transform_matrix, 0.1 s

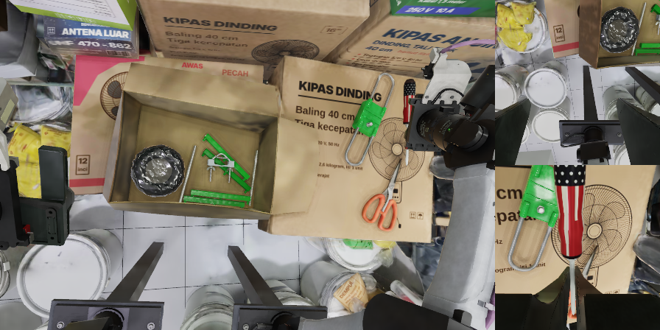R 448 -384 159, 43 -22 -88, 4 -96 27, 5. L 274 232 313, 47 1 -88, -2 -100 -3, 87. Camera 292 37 701, 10 -16 -98, 9 -98 17
right matrix: 0.903 0.043 0.428 0.448 0.153 -0.962 -0.225 -0.384 0.402 0.268 -0.875 0.159; gripper: 0.005
left matrix: 0.881 -0.023 0.473 0.274 -0.033 -0.999 0.012 0.232 0.472 -0.026 -0.881 0.313; gripper: 0.087

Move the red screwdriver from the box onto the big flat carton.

right matrix: 0.934 -0.103 0.343 0.454 0.002 -0.956 -0.293 -0.414 0.358 0.275 -0.892 0.133; gripper: 0.000
